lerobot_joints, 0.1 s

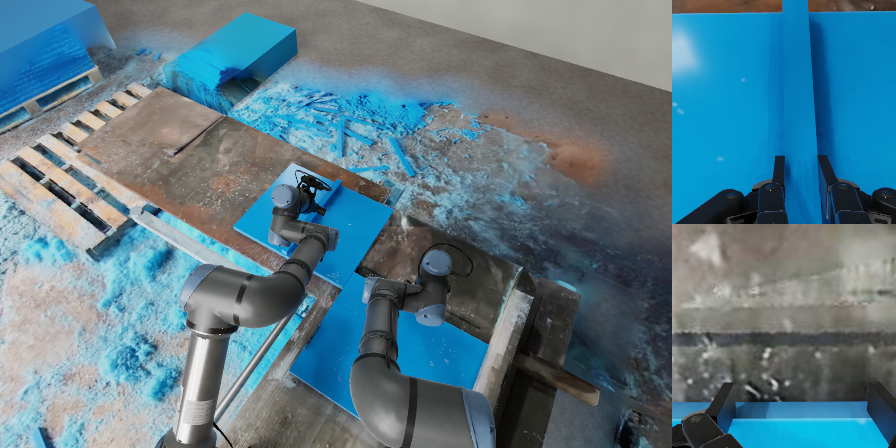R joints -70 -128 -88 -53 90 19, 692 -22 13, 3 0 -100, 1 -100 0, 87. L joints 107 -38 71 -156 -99 12, 825 478 54, 56 1 -83, 2 -100 0, 23. Camera 111 -58 1216, 49 31 -82, 53 -85 0
{"right_j1.pos": -70.1, "right_j2.pos": -127.9, "right_j3.pos": -87.6, "right_j4.pos": -52.5, "right_j5.pos": 89.7, "right_j6.pos": 18.7, "right_grip.pos": 100, "left_j1.pos": 106.8, "left_j2.pos": -38.2, "left_j3.pos": 70.8, "left_j4.pos": -155.7, "left_j5.pos": -98.6, "left_j6.pos": 12.3, "left_grip.pos": 26}

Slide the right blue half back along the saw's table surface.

{"right_j1.pos": -68.8, "right_j2.pos": -123.0, "right_j3.pos": -96.5, "right_j4.pos": -48.7, "right_j5.pos": 89.7, "right_j6.pos": 20.0, "right_grip.pos": 99, "left_j1.pos": 106.6, "left_j2.pos": -37.8, "left_j3.pos": 71.0, "left_j4.pos": -156.3, "left_j5.pos": -98.6, "left_j6.pos": 12.3, "left_grip.pos": 15}
